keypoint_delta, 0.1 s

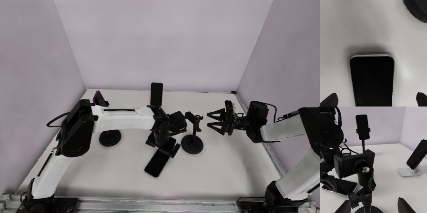R 230 490 477, -97 7 22, 22 0 98, 59. L 25 610 400, 9 98 15, 85 0 -52, 93. Camera 672, 1 66 75, 100 -2 0

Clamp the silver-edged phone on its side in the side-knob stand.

R478502505502497489489497479 L497523502504500500496499503
